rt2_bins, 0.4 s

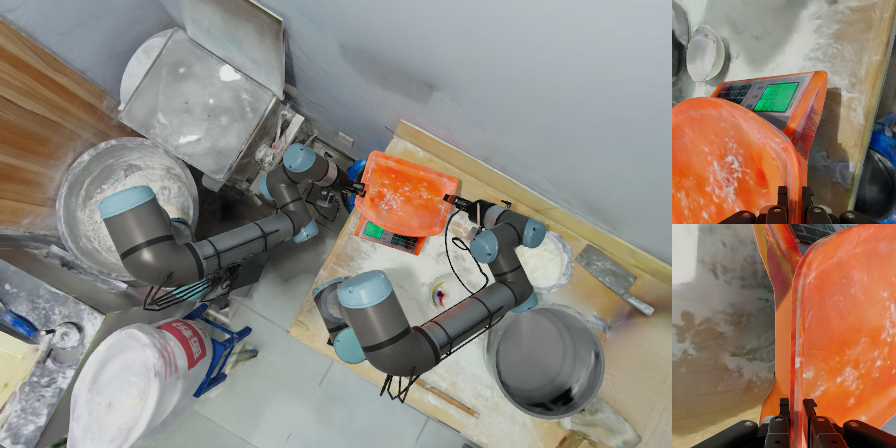R 536 -399 190, 22 60 -77, -5 79 61, 13. L 453 -125 192, 4 -61 -79, -5 79 -62, 13. Camera 232 -125 1458, 8 3 -100, 35 -94 0

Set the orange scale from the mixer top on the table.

0 126 112 125 129 128 126 255 127 112 125 128 128 127 254
